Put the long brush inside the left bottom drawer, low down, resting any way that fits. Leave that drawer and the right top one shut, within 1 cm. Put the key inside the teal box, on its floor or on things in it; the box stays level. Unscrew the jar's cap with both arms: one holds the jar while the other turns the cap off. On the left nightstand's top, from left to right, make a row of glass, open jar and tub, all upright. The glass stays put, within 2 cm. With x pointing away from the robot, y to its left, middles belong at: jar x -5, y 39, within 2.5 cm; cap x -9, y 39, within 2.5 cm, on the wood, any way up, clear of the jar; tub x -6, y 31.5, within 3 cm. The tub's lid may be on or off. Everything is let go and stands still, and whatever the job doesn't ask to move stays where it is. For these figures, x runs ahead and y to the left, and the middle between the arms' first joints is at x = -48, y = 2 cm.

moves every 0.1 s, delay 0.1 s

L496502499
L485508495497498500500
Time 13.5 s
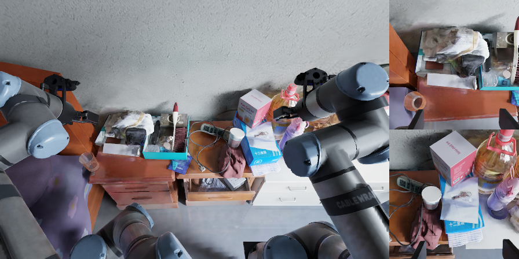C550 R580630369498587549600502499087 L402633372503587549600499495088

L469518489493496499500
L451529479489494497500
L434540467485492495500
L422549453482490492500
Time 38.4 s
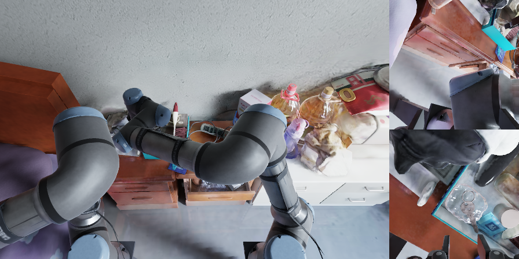C550 R442704396502600497584500555036 L364667299550576542575438524088

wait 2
R500501499
R498503498500498502500
R495505496501496503500
R491508492502493505500
R487511488504491507500
R484513484505488510500
R481515480506485512500
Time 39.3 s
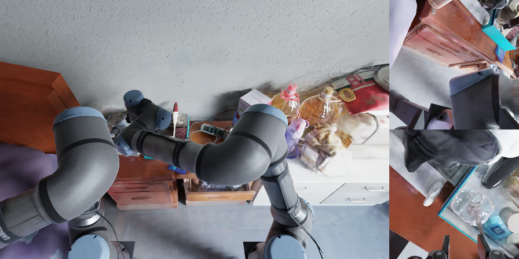C550 R440706394498600499581502559036 L364667299550576542575438524088

R479516475507483513500
R479516471508480515500
R479515466510478516500
R480514462511477517500
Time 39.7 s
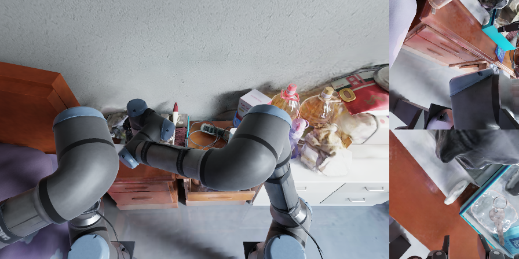C550 R435709389487599503572507569036 L364667299550576542575438524088

R483512457512475518500
R486510453513474519500
R490507449514473519500
R495503446516473520500
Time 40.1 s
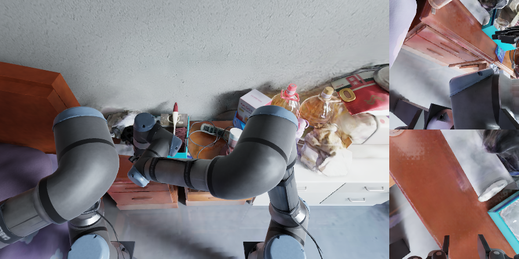C550 R431712379471595508555510583036 L364667299550576542575438524088

R500499443517472520500
R506495441518473520500
R511491439518473520500
R517488439518474520500
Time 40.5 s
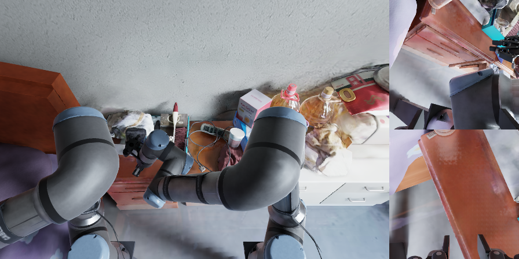C550 R430712366453587511533506594036 L364667299550576542575438524088

R522485439518474520500
R526482440518475519500
R530480441518477518500
R533478444518479517500
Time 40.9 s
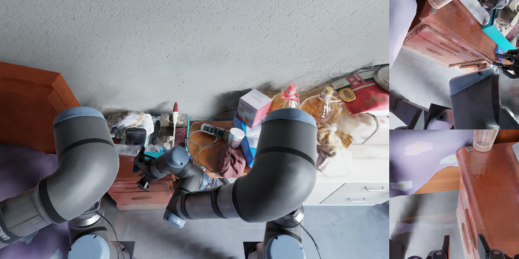C550 R435708351436576511512496599036 L364667299550576542575438524088

R535478447517481516500
R535478452516482515500
R534479456515484514500
R532480462513486512500
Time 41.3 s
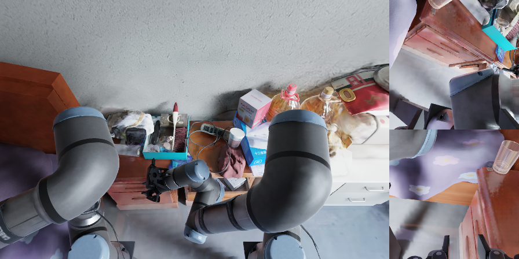C550 R443703339424565509497482598036 L364667299550576542575438524088

R528482468511489511500
R524486475509491508500
R518490482506494506500
R512494488504496504500
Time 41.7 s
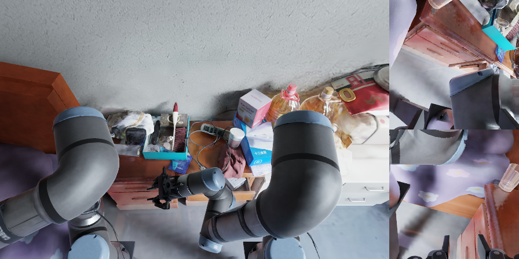C550 R450698331418556507489472595036 L364667299550576542575438524088

R507497493502498502500
R504499496
R502500498
R502500499
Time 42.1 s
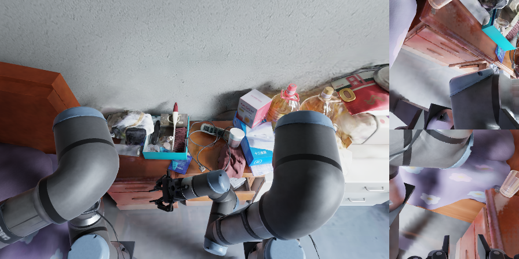C550 R452697329416554506487470595036 L364667299550576542575438524088

hold
R499501501
R492502505503500500500
R481504510506499501500
R468506517510499502500
R455510524514499503500
R443514530518499503500
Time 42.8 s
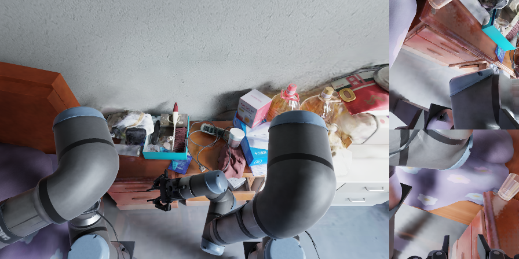C550 R449697331415553508487466593036 L364667299550576542575438524088

R432521535521499504500
R424529538524499504500
R419539541527499504500
R418551541530499504500
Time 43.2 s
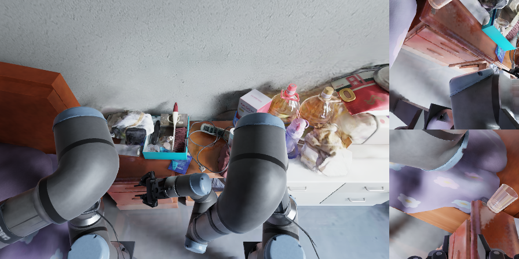C550 R433701338413547515488450586036 L364667299550576542575438524088

R419563541532500504500
R424575539533501504500
R432587536534502504500
R444597532534503503500
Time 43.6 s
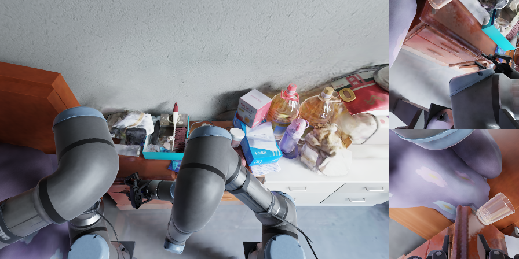C550 R413714347411538526490430570036 L364667299550576542575438524088

R458606528534504503500
R473614523533505502500
R489619519532507501500
R505621514531507501500
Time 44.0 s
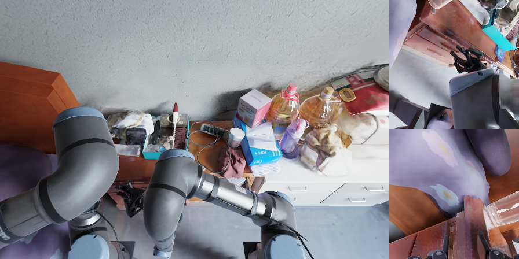C550 R400738353411525537495412548036 L364667299550576542575438524088

R520621510529508500500
R534618507527509500500
R545612505525509499500
R553604503522509499500
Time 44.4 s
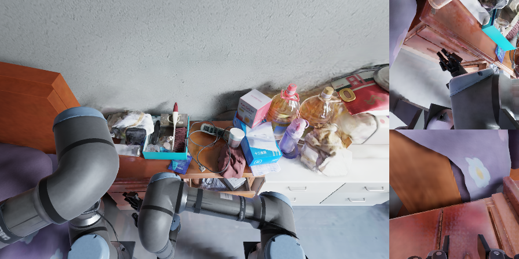C550 R402766356413513548499403525036 L364667299550576542575438524088

R558594501520508499500
R558582500517508499500
R555569499514507499500
R548555499511506499500
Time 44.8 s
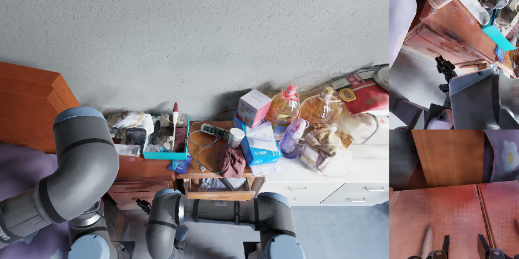C550 R415789357417504555500400508036 L364667299550576542575438524088

R537540500507504499500
R525526500505503499500
R515516500502501499500
R508509500
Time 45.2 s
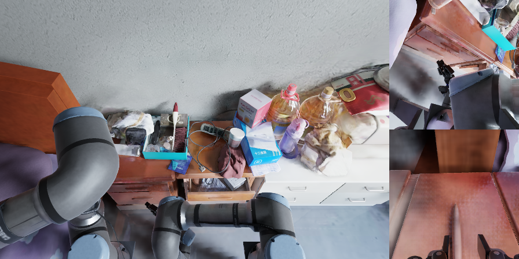C550 R424800357419500558500400501036 L364667299550576542575438524088

R505505500
R503504500
R502503500
R502503501
R502502501
R502502501
R502502501
R502502500
R502502500
R502502500
R502502500
R502502500
R501502500
R501501500
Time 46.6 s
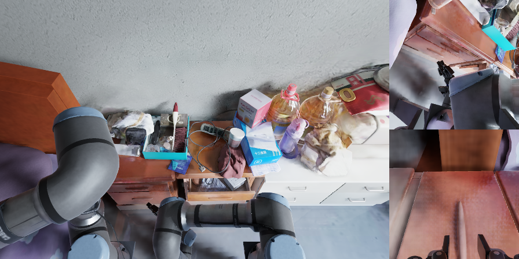C550 R425801357419500558500400500036 L364667299550576542575438524088

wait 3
R495500504
R490500508
R485500511
R484499512
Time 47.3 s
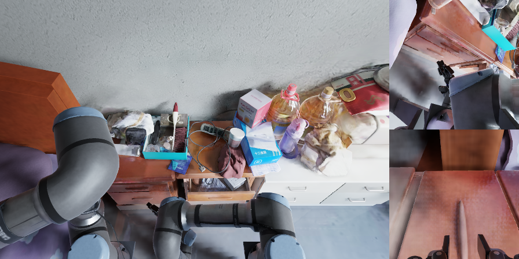C550 R425802358419501558499400500036 L364667299550576542575438524088

R482499513
R481498514
R482498513
R483498511
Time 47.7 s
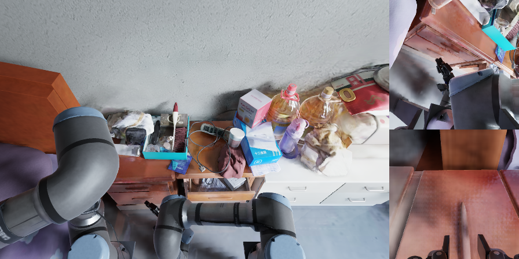C550 R421802361419501559499400500036 L364667299550576542575438524088

R485498510
R486498509
R487497509
R489497507501500500464
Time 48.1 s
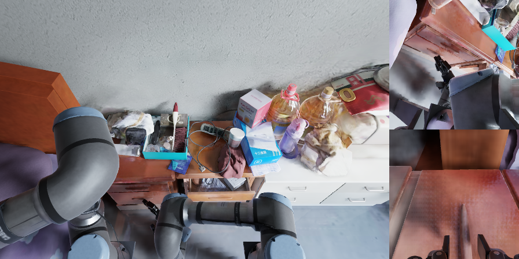C550 R418802363419501559499400500036 L364667299550576542575438524088

R492497505501500500464
R494498503501500500464
R496498502
R497498501500500501473
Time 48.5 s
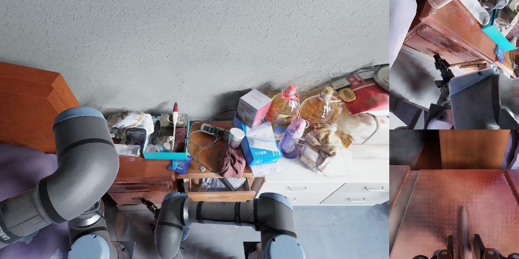C550 R416802364419500559500400500020 L364667299550576542575438524088

R499499500500500500487
R501497497500500500487
R501497498500500500487
R501497499
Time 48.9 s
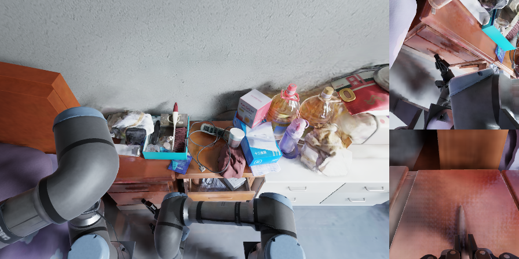C550 R416801364419500558500400500013 L364667299550576542575438524088

R501497500
R501497501
R501497501
R501497495
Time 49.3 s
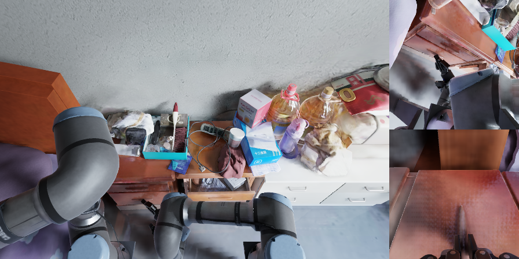C550 R416801363419501558499400500013 L364667299550576542575438524088

R501497490
R501497484
R501497485
R501497483
R501497481
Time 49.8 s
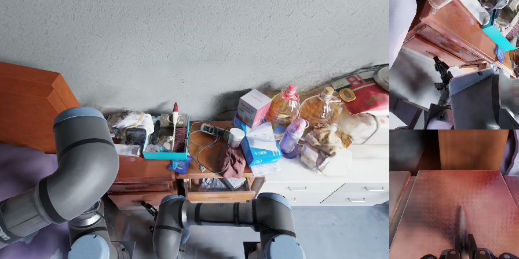C550 R416801360419501558499400500013 L364667299550576542575438524088

R501497480
R501497482
R501497481
R501497481
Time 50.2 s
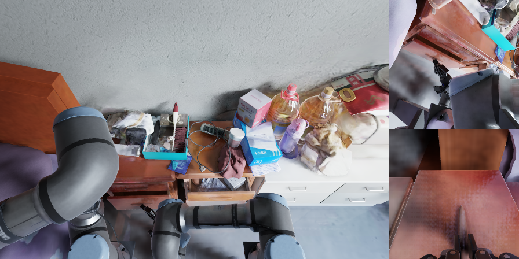C550 R416801355419501558499400500013 L364667299550576542575438524088

R501497479
R501497482
R501497481
R501497480
